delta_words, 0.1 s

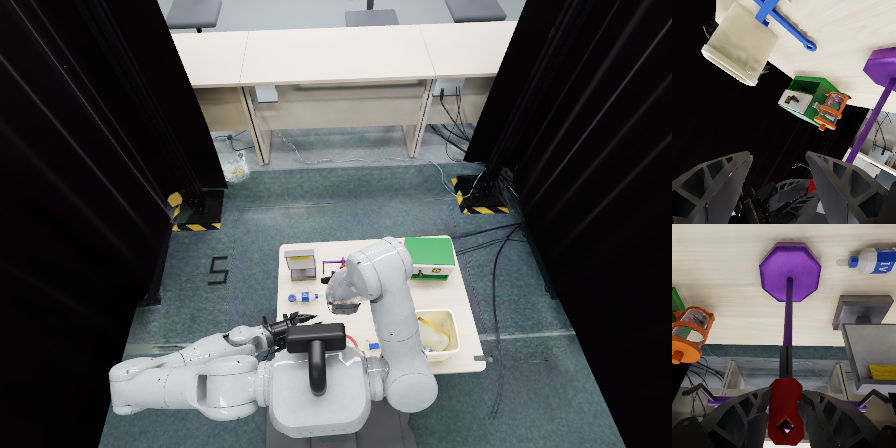R 8 1135 556, 0 77 64, -100 1 -1, 24. L -87 1191 403, 90 21 38, -43 48 77, 41. Camera 1414, -1 83 56, 100 2 0

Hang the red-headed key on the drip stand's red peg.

R down 2 away 2 tipaway 0 close 24 L right 0 open 1
